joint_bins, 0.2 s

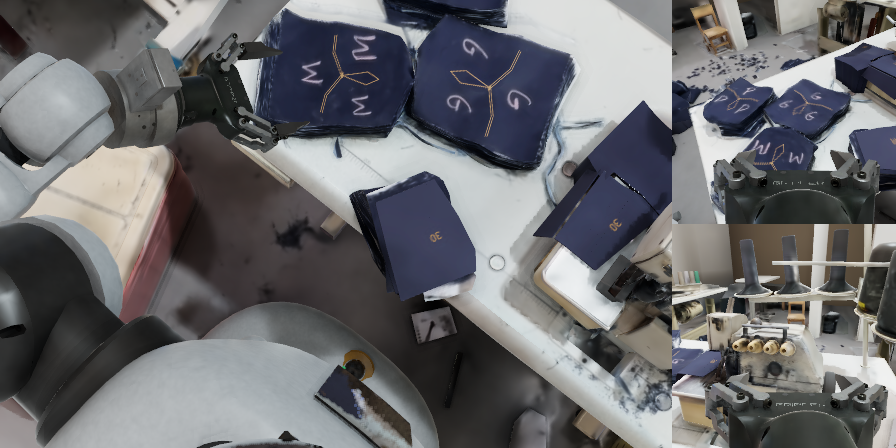R joints -124 79 66 122 26 2 -37, 296 -353 207, 94 22 -27, 22 -97 -1, 102. L joints 128 -58 -66 -137 -24 31 28, 318 278 205, 71 -34 -62, -49 -87 -9, 89. Camera 100 35 1043, 14 12 -98, 63 -78 0

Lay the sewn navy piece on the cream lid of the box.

128 128 128 128 128 128 128 255 98 169 161 129 135 144 127 167
